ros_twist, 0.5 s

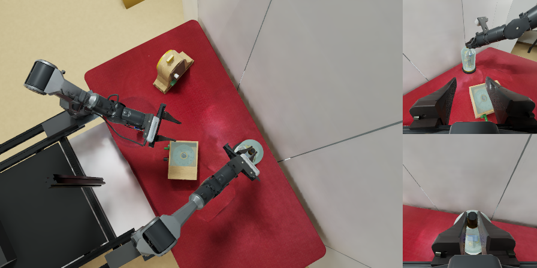R 509 -205 217, 90 19 -40, 21 -98 -1, 19. L 291 -6 252, 69 -65 -34, -69 -73 0, 61. Camera 283 -223 1397, 8 14 -99, 88 -48 0

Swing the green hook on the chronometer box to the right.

right_twist: {linear: {x: -0.005, y: -0.001, z: 0.005}, angular: {x: 0.02, y: -0.02, z: 0.00}}
right_gripper: {position: 0.042}
left_twist: {linear: {x: -0.001, y: 0.031, z: -0.076}, angular: {x: 0.19, y: 0.51, z: 0.09}}
left_gripper: {position: 0.049}
